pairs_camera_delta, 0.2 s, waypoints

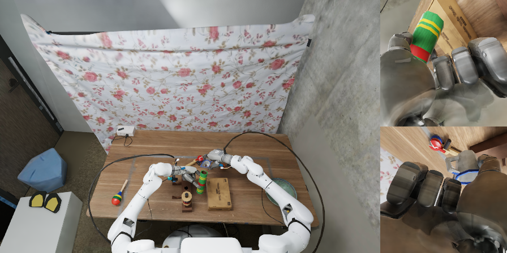R 115 247 1311, -23 62 75, 35 78 -53, 42, tips -60 -137 235, -59 -190 236, -29 -144 135, -8 -146 131, 11 -151 124. L 61 348 1193, 48 88 3, 34 -22 91, 35, tips -68 146 223, -72 195 225, -32 151 125, -12 153 123, 9 160 116. Camera 1332, 0 -67 -75

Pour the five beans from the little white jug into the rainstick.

R: position x=+1 y=-14 z=-18 rotation rx=+1.5 ry=-2.3 rz=-6.4 grip=-7 thumb thumb_x=+0 thumb_y=+0 thumb_z=+0 | L: position x=+9 y=+13 z=-13 rotation rx=-2.6 ry=+1.9 rz=-1.6 grip=-35 thumb thumb_x=+0 thumb_y=-1 thumb_z=+0 index index_x=+0 index_y=+0 index_z=+0
